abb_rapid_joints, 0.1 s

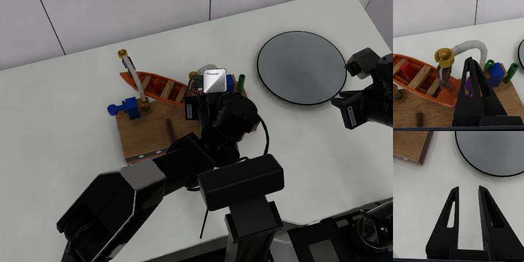R joints 9 66 -58 37 5 -5, 231 -292 187, 68 18 -71, 26 -97 0, 22. L joints -64 120 -84 -12 51 -18, 347 -57 177, 95 -18 -26, -18 -98 0, 0. Camera -105 101 902, 43 -13 -89, -28 -96 0
T_ROB_R: MoveAbsJ [8.6,66.5,-58.5,37.3,4.8,-4.8], vmax, fine, tool0;
T_ROB_R: g_MoveTo 22.0;
T_ROB_L: MoveAbsJ [-64.0,119.7,-84.0,-11.9,50.7,-18.4], vmax, fine, tool0;
T_ROB_L: g_MoveTo 0.0;

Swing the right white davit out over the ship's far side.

T_ROB_R: g_MoveTo 20.8;
T_ROB_L: MoveAbsJ [-63.0,119.9,-84.4,-12.1,50.1,-18.2], vmax, fine, tool0;
